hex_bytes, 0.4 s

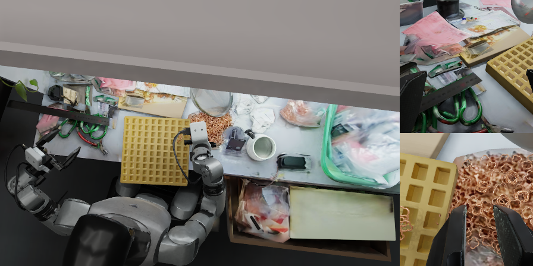R -7 948 67, -10 80 59, 99 0 16, 22. L -407 837 33, 62 27 74, 77 -4 -63, 82. Camera 1011, 0 100 7, 100 0 0

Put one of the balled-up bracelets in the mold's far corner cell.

80080480A7FA80D808BDE800800800800800800000
